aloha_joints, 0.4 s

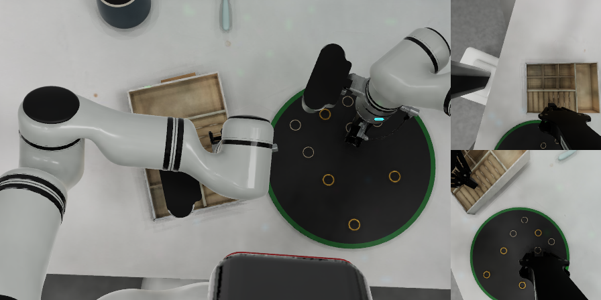R joints 63 100 28 49 80 -60 -208, 347 -141 15, -1 0 -100, 94 -34 -1, 24. L joints -64 -111 -33 -86 -48 85 -17, 262 75 52, 13 4 -99, 94 32 14, 1. Camera 76 50 1067, 20 2 -98, 10 -99 0
[-1.116, -1.931, -0.569, -1.502, -0.838, 1.485, -0.304, 0.02, 1.097, 1.750, 0.494, 0.847, 1.405, -1.043, -3.624, 0.38]

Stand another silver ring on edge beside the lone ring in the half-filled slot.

[-1.124, -1.929, -0.544, -1.485, -0.847, 1.456, -0.314, 0.00, 1.097, 1.750, 0.494, 0.847, 1.405, -1.043, -3.624, 0.38]
